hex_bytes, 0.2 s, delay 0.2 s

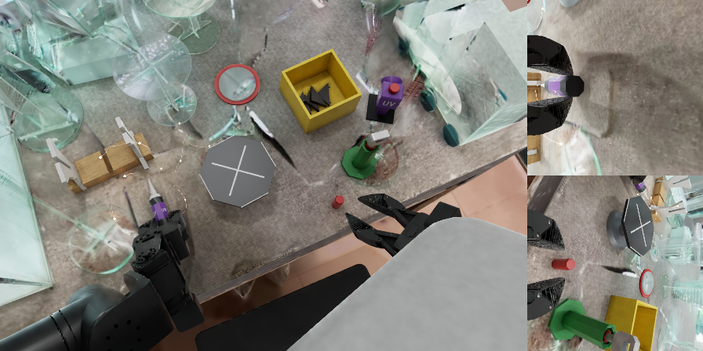R 177 768 177, -62 56 55, 66 -1 75, 35. L -203 816 167, -22 83 52, -92 0 -40, 27. Camera 836, 0 95 30, 100 0 0

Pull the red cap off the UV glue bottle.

8008008008008008009BA8037FF7FE7FF7F87FD7C8
